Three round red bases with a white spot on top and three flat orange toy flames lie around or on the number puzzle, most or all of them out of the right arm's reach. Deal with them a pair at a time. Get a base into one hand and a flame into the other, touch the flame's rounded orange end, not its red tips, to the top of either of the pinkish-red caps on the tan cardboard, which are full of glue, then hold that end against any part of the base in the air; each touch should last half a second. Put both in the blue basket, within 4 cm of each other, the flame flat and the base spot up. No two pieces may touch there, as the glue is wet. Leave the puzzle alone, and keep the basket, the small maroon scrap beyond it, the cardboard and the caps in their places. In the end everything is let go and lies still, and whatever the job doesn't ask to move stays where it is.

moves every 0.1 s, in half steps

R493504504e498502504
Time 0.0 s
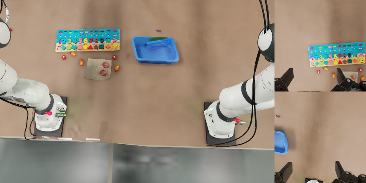C572 R626685447499599488598503517088e627633338 L377688464503600502600497497088e368633344

R473514515502502499500e495504512
R444530533500506497500e488510526
R414548548502508496500e480516541
R388560557502508496500e469522550
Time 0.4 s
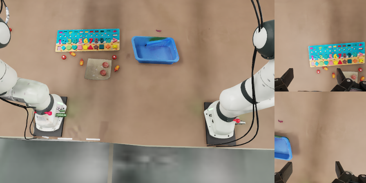C572 R612693454501599489599501513088e624636344 L377688464503600502600497497088e368633344

R363572555503510495500e461528552
R338582551503512495500e449534554
R317596542506512495500e438540554
R298606526506514495500e428546549
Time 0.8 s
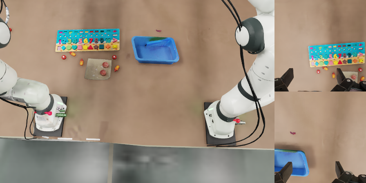C572 R575712462503600491600497504088e612643355 L377688464503600502600497497088e368633344

R284614504507514496500e419552541
R276620485507514496500e411558535
R274626462507516499500e405564524
R275630438507516499500e401568511
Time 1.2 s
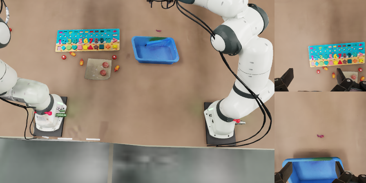C572 R527739456504600495600496493088e593656360 L377688464503600502600497497088e368633344

R286630418506514500500e404570499
R303624401506514500500e407570488
R322618392505514503500e416568480
R345610385505512503500e425562472
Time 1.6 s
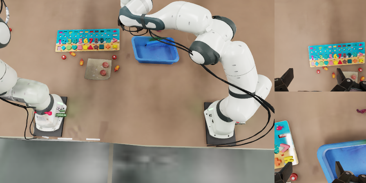C572 R486766433502600498599497483088e575670358 L377688464503600502600497497088e368633344

R371600387504510502500e434560470
R394584396501510502500e445554471
R418566415503508503500e459544474
R445548439503506503500e473530481
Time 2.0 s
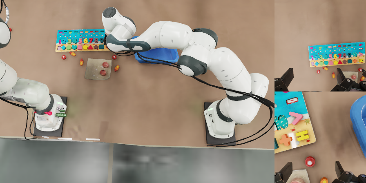C572 R465784411501600499597499477088e564680352 L377688464503600502600497497088e368633344

R470526465e485516489
R491508489e496508498
R498496504
hold
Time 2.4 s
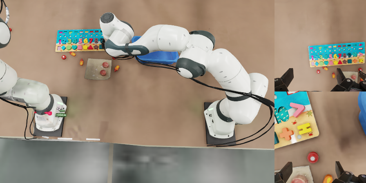C572 R463786409500600500597500476088e562681350 L377688464503600502600497497088e368633344

hold
hold
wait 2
R500502500500514500460
R499504498500530500460
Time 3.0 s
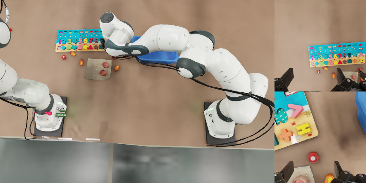C572 R463786409500600500595500469079e562681350 L377688464503600502600497497088e368633344

R497506500500534500464
R496506498500534500475
R497506500500534500485
R497506500500534500500
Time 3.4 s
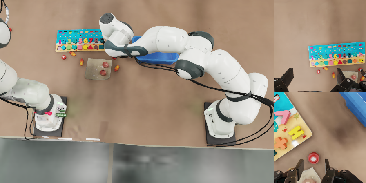C572 R462787408500600500584500445048e561682349 L377688464503600502600497497088e368633344

R496506501500534500500
R494506500500534500500
R496506498500534500500
R497504500500534500500
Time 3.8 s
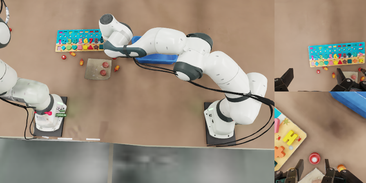C572 R462788408500600499567499426048e560684349 L377688464503600502600497497088e368633344

R497504500500534500500
R497506500500534500500
R496506498500534500500
R496506501500534500500
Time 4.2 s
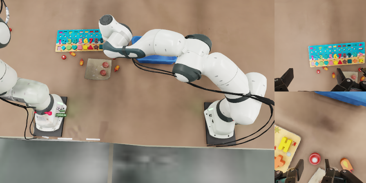C572 R461789408500600499545499411048e559685348 L377688464503600502600497497088e368633344

R496504501500534500500
R496504501500534500500
R497502500502520499500
hold
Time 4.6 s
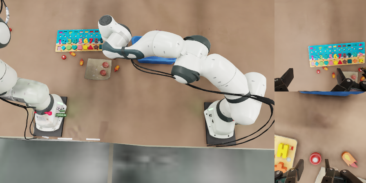C572 R461790408500600499528499404048e558686347 L377688464503600502600497497088e368633344

hold
hold
hold
R499506498
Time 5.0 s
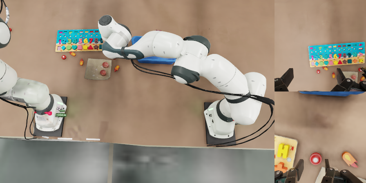C572 R461790408501600499528499404048e558686347 L377688464503600502600497497088e368633344

R499512498
R500516500
R498516501
R498514501
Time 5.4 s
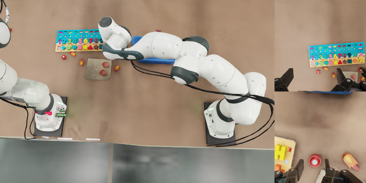C572 R461793408501600500528499404048e558688347 L377688464503600502600497497088e368633344

R498510501
R498510501
R498512501
R498512501
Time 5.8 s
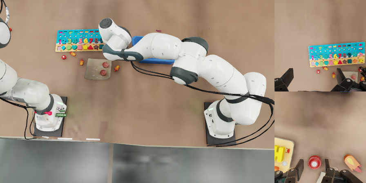C572 R461796408501600500528499404048e557689347 L377688464503600502600497497088e368633344

R498510501
R498508501
R498508501
R498508501
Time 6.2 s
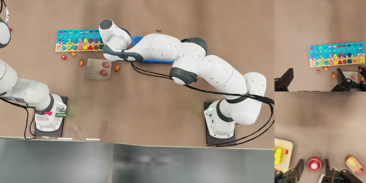C572 R461797408501600500528499404048e557690347 L377688464503600502600497497088e368633344

R498506501
R498506501
R498508501
R498508501
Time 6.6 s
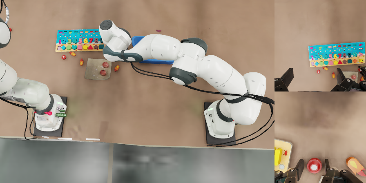C572 R461799408501600500528499404048e557691347 L377688464503600502600497497088e368633344

R499506498
R499508498
R500510500
R499514498
R500500500
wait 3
R500498500500500500460 L500500500500500500460
R500494500500500500460 L500500500500500500460
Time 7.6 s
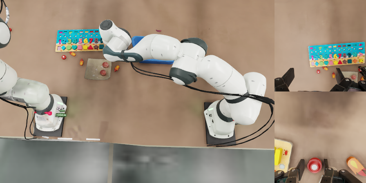C572 R461798408501600500528500404039e557691347 L377688464503600502600497497080e368633344

R502494499500500500460 L500500500500500500460
R502498499500500500467 L500500500500500500467
R502500499500500500471 L500500500500500500477
R500498500500500500471 L500500500500500500487
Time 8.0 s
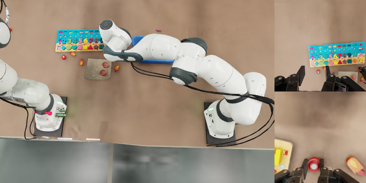C572 R461798408501600500528500404029e557690347 L377688464503600502600497497044e368633344

R500484500500500500471
R500468500
R511446498495494504490
R521436497492490509490
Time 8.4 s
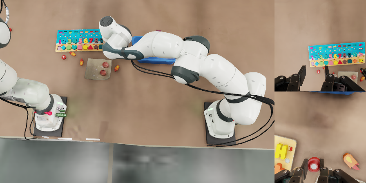C572 R462790408498600498530499405029e559685347 L377688464503600502600497497042e368633344

R527434498491490513490
R541446496490488516490
R550458491489486518490
R546474495492490515490
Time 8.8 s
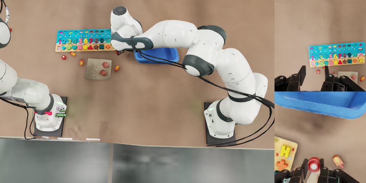C572 R470779408488599491539496408029e569668348 L377688464503600502600497497042e368633344

R541478496492488515490
R540484492489484518490
R556482494487484522490
R561480497487484522490
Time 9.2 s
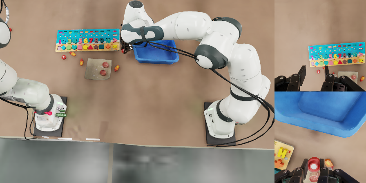C572 R480775407477595481549495413029e579659351 L377688464503600502600497497042e368633344

R555484490487482522490
R552486492487482522490
R554484495487484522490
R556482494487484522490
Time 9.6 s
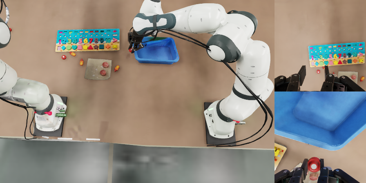C572 R492772407466589469561496421029e589653354 L377688464503600502600497497042e368633344

R549484492487484519490
R540486494490486516490
R530488495492490512490
R515492495495494507490
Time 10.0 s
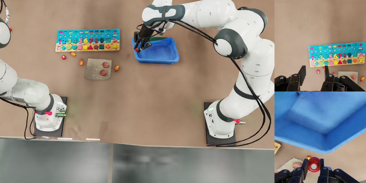C572 R500770406460583460568497426029e595651356 L377688464503600502600497497042e368633344

R512494495497494505490
R513494497497494508490
R519494497495496507490
R518492500497496505490
